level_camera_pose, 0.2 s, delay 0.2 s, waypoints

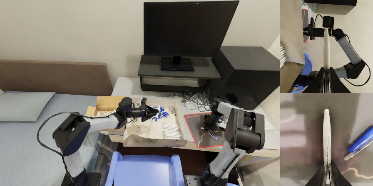R 430 778 402, 1 100 -1, -24 0 -97, 8. L 77 584 408, 100 8 6, 7 -99 8, 9. Camera 791, -2 72 70, 100 3 0
R608695350501600499476500403008 L519646352600508506507401508009

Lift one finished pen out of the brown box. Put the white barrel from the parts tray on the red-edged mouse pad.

R606682350504599514520513403004 L519646352600508506507401508004
